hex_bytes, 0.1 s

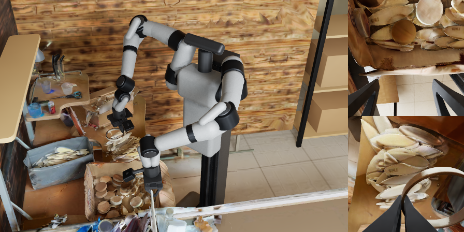R -242 1122 1523, 5 99 9, -85 9 -51, 3. L -79 1117 1139, 4 100 9, -14 -8 99, 64. Base. Camera 1267, 0 56 83, 100 0 0

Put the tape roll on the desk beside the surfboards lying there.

6AC7BD80C7C88007B5FFF8FA7F586F8947B67A047D800800800
